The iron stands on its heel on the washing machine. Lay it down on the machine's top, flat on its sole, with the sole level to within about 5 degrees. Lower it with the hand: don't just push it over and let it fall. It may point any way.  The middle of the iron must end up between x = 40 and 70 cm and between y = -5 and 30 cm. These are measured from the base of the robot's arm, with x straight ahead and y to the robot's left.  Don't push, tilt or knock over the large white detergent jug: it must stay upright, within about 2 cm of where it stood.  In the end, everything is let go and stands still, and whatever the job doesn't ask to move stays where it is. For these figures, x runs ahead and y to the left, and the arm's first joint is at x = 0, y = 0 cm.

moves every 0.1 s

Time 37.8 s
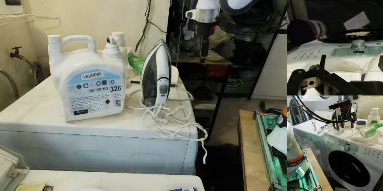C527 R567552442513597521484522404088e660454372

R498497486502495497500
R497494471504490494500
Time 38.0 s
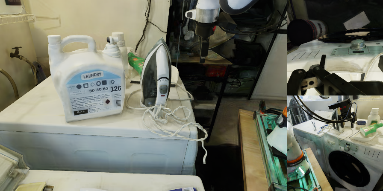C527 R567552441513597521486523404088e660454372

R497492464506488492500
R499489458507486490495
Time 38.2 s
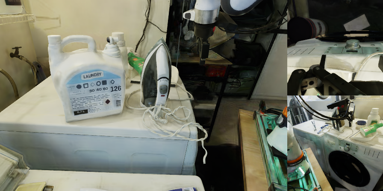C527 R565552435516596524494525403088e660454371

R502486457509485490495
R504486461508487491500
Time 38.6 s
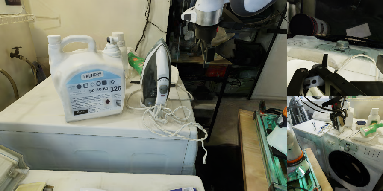C527 R563549421520592533512531406083e662455369

R504488465509488491500
R502489463509487491500
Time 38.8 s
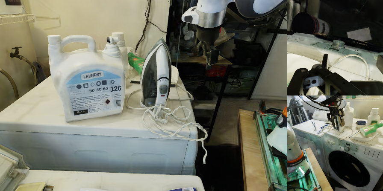C527 R562548415521590537520534408083e662455368

R500488462510486490500
R499488467509488491500
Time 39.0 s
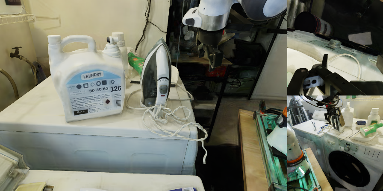C527 R562548409522588542528536411083e663455368

R496487465509487491493
R493487464509486490493
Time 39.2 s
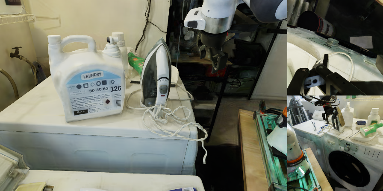C527 R562547403522585547536538415079e663455367

R493488469508488491495
R490489466509486490500
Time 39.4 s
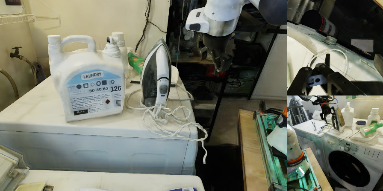C527 R561546397521583552543540419076e662455367

R488490464509485489500
R489491470508487490500
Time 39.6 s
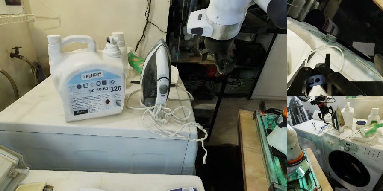C527 R560545392521580557551541424076e660455367

R487491467508486489495
R485491466509485488495
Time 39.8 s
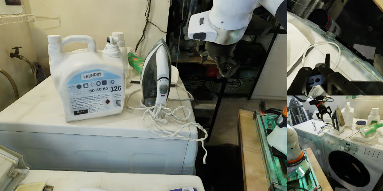C527 R559545387520577561558541430074e657455367

R487491473507487489495
R485493469508486488500
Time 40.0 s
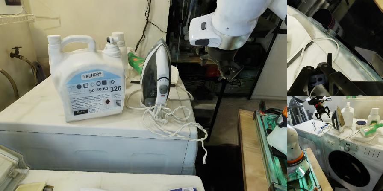C527 R557545382518574565564541436071e654454367

R483493466509484487500
R485493474507487490500
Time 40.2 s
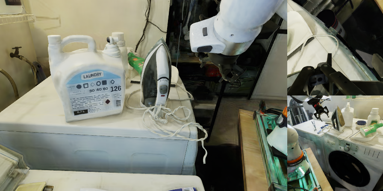C527 R555544377517570569571540442071e650454367

R482494471508486489495
R480494470509484488495
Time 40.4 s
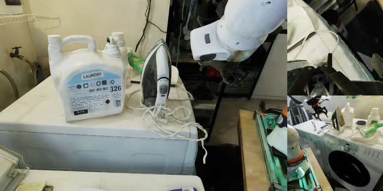C527 R553544373514567573577539449068e646454366

R476495467510481486494
R474497463511480485500
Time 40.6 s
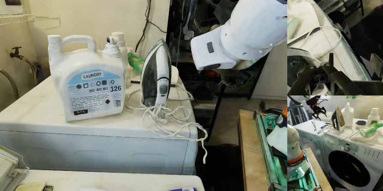C527 R551544368511562577584537459065e641455366

R471499465511480485500
R469500467511480484500
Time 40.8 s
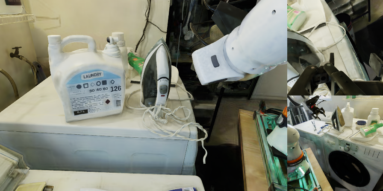C527 R547544363506558582590533471064e635456366

R467501472511480484500
R466502475511480484500
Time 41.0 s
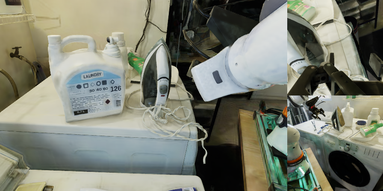C527 R543545359500553585595528482064e628457365

R464504480511480485500
R463505484511480485500
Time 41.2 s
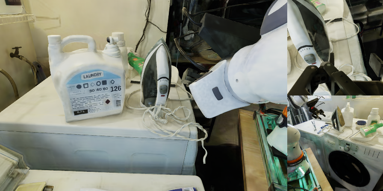C527 R538546356494549587597522494064e623459365

R461506490511480485500
R462506495510482486500
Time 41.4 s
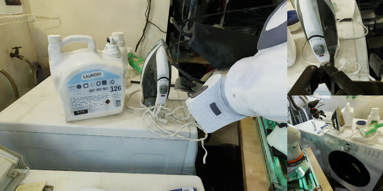C527 R533548355488545589599515506064e618461364

R470503498508486489500
R474502501506489492500
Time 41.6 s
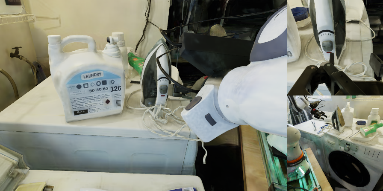C527 R529550355484542589599509513064e615462364

R477501503505491494500
R478500504504493495500
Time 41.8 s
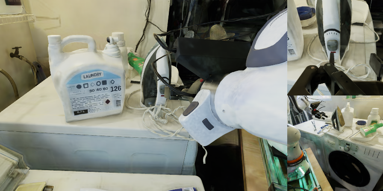C527 R527550355482540590598507517064e614463364

R480501504503494495500
R481502504502495496500
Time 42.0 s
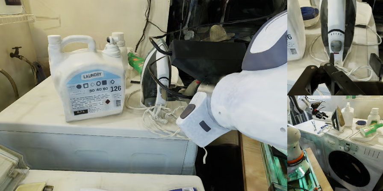C527 R525550356480539590598504520064e613463364

R482502504502495497500
R483502503501495497500
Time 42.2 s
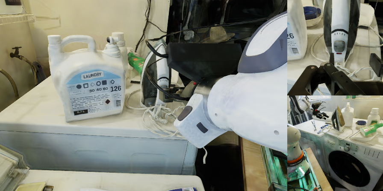C527 R523551357479538590598502522064e612464364

R484502503501495497500
R484501504501495497500
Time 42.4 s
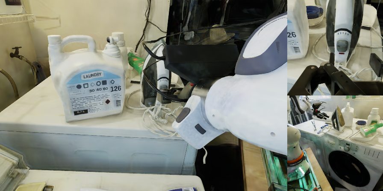C527 R522551357478538590597501524064e612464364

R487500503501496498500
R490500503
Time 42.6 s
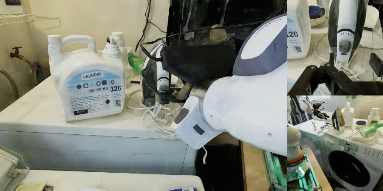C527 R521552357477537590597500525064e611464364

R492499502
R493499502
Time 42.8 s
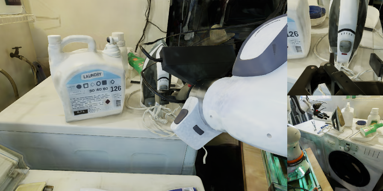C527 R521552357477537590597500525064e611464364

R493499502
R493499502
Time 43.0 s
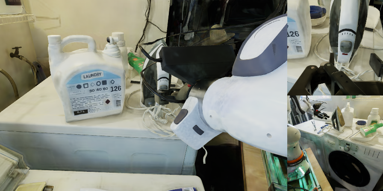C527 R520552357476537590597499526064e611464365

R494499502
R496499502
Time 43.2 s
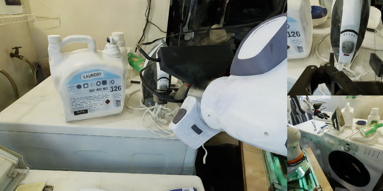C527 R519552358476537590596499527064e611464365

R498499500
hold
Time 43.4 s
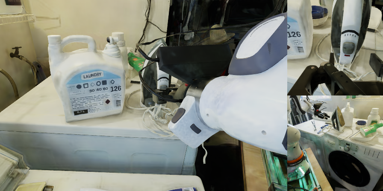C527 R519552358475537590596499527064e611464365

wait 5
R498509511500499500500
R495517522500498500500
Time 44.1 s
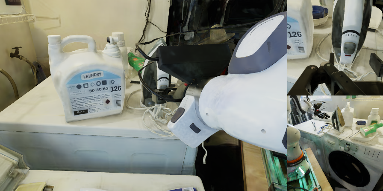C527 R518552358475538589596499527064e611464365

R494520526
R495520531501498500500
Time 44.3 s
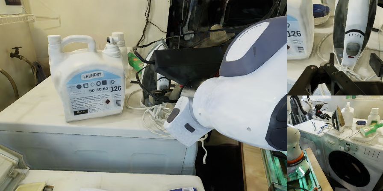C527 R516555362474538589596499528064e610464366

R496517529
R497514526500498501500
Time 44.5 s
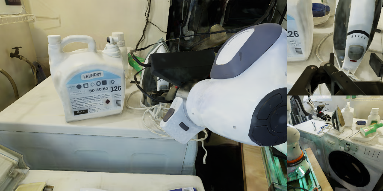C527 R515557366474538589596498529064e610464367

R499511520
R500508518
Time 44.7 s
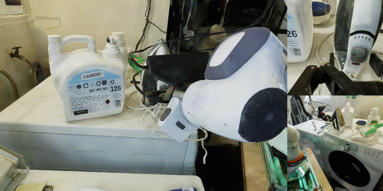C527 R514559369474538589596498529064e610464368

R502505515
R502504514
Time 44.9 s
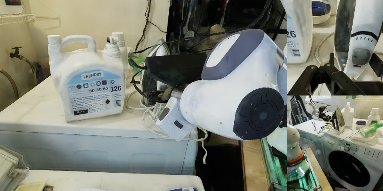C527 R513560370474538588596498530064e610464368

R502504513
R502503513
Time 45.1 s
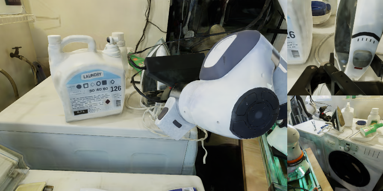C527 R513560371473538588595498530064e609464369

R502504513
R503503512
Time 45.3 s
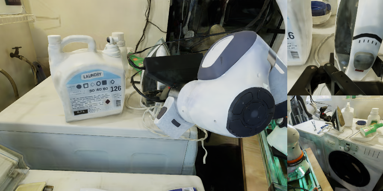C527 R513561373473538588595498530064e609464369

R504502510501499502460
R504501507501499502460
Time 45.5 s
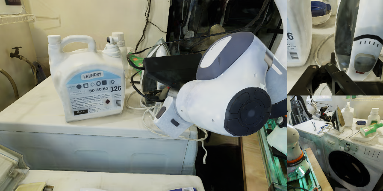C527 R512561374473538588595497530056e609464369

R505501505500499502460
R505500505500500502460
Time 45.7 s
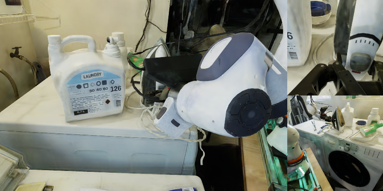C527 R513562374473538589595497530039e609464369

R504500504500500502460
R504499504500500502464
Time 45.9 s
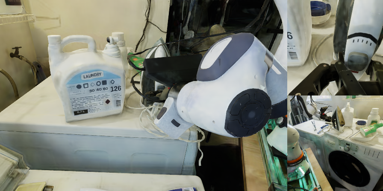C527 R513562374473538589595497530036e609464369

R504499504500500502464
R504499504500500502464
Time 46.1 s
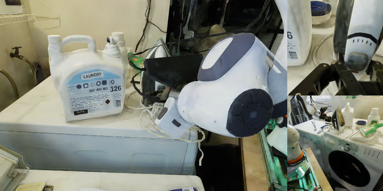C527 R513562374473538588595497531036e610464369

R503499504
R503499504
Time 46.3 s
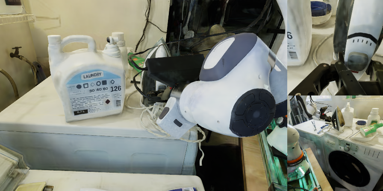C527 R513561374472538588595498531036e611464369

R502500504
R501500504
